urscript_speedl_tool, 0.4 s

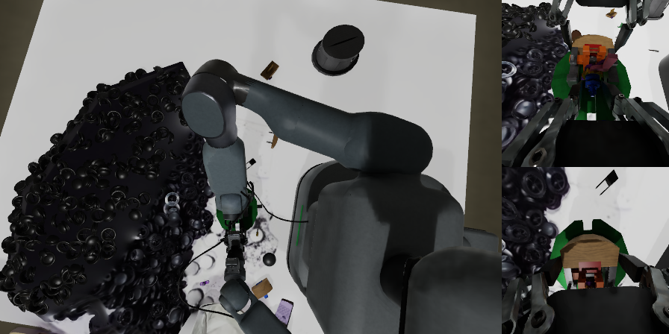R -61 1020 -13, -1 100 -1, 100 1 5, 91. L -60 1015 -96, -3 63 78, 100 -4 7, 35. Camera 1187, 0 99 12, 100 0 0

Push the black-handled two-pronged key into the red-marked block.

speedl(in_tool([0.014, 0.005, -0.072, 0.00, -0.01, 0.06]), a=5) # right
rq_move(28) # right
speedl(in_tool([0.000, 0.000, 0.000, 0.00, 0.00, 0.00]), a=5) # left
rq_move(166) # left
